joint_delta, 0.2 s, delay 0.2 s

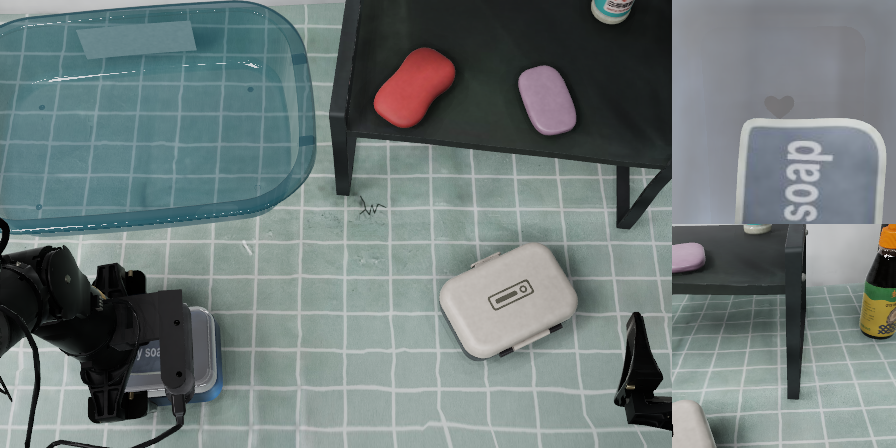R joints -4 -1 2 -3 17 5, 183 -304 165, 96 -6 -26, -6 -100 -2, 100. L joints -14 93 -36 -24 38 91, 211 191 28, -1 -20 -98, -100 -6 3, 88. Camera -5 9 890, 38 -1 -93, -4 -100 0

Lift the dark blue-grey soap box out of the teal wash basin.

L504525514476457530459
